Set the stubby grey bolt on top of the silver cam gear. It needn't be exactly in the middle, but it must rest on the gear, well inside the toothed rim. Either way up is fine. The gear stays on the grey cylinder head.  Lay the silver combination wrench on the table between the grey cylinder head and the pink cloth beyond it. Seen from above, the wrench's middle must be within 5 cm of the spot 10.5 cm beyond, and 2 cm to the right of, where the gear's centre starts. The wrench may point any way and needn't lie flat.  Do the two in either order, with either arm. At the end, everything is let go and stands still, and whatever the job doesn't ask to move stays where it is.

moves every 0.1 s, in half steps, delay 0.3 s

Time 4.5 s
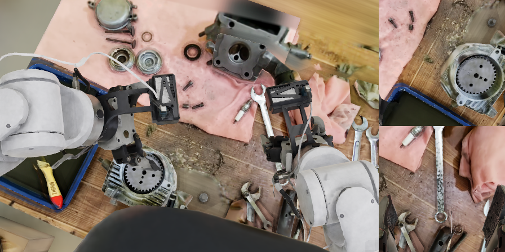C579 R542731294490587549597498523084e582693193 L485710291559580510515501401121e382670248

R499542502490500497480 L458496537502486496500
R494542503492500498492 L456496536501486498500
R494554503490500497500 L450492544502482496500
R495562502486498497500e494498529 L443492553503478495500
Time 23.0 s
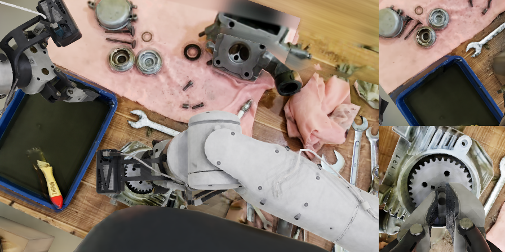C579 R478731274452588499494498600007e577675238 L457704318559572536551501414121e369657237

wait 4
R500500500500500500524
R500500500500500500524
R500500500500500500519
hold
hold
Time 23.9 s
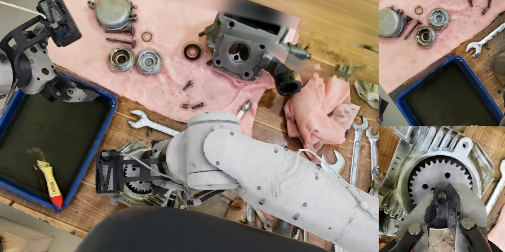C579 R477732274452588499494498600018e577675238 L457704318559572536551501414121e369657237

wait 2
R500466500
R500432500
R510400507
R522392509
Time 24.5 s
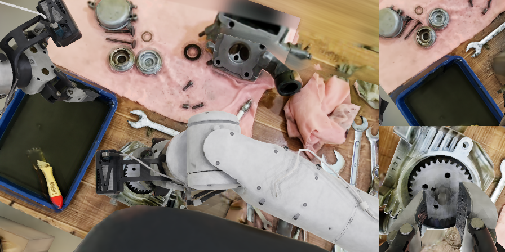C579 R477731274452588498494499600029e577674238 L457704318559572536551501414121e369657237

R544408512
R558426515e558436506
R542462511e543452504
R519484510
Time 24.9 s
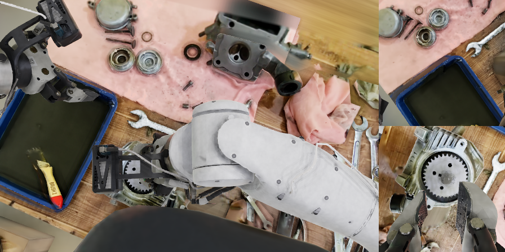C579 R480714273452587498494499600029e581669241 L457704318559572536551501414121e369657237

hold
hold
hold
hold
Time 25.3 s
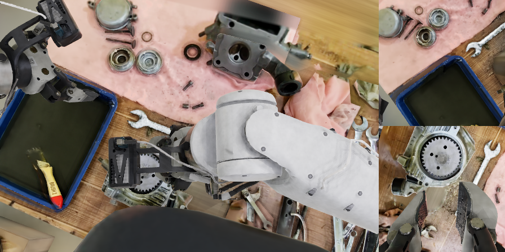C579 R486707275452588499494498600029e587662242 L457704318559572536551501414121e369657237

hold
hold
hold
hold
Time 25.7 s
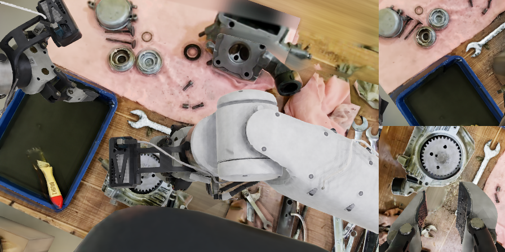C579 R486707275452588499494498600029e587662242 L457704318559572536551501414121e369657237

hold
hold
hold
hold
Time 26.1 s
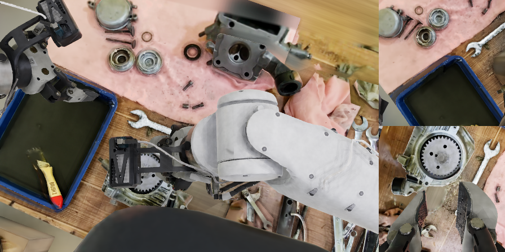C579 R486706275452588499494498600029e587662242 L457704318559572536551501414121e369657237

hold
hold
hold
hold
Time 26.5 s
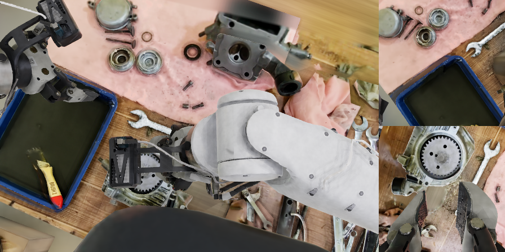C579 R486706275452588499494498600029e587662242 L457704318559572536551501414121e369657237

done
